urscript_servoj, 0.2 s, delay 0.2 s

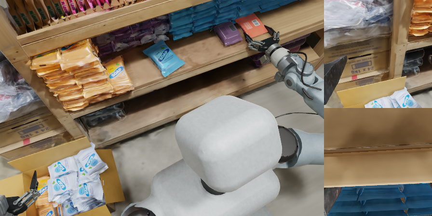R joints -147 31 98 118 -100 -7 -4, 456 -552 586, 99 -10 -12, 10 99 0, 98. L joints 129 -53 -124 -119 -67 32 56, 300 455 686, 89 -37 -26, -39 -92 -2, 101. Camera -57 180 1458, 39 -22 -90, -49 -87 0
servoj([-2.5659, 0.5404, 1.7107, 2.0511, -1.7390, -0.1262, -0.0727]) # right
rq_move(10) # right
servoj([2.2582, -0.9294, -2.1625, -2.0841, -1.1769, 0.5575, 0.9736]) # left
rq_move(0) # left

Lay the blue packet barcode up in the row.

servoj([-2.5659, 0.5678, 1.7533, 2.0694, -1.7253, -0.0846, -0.0654]) # right
rq_move(0) # right
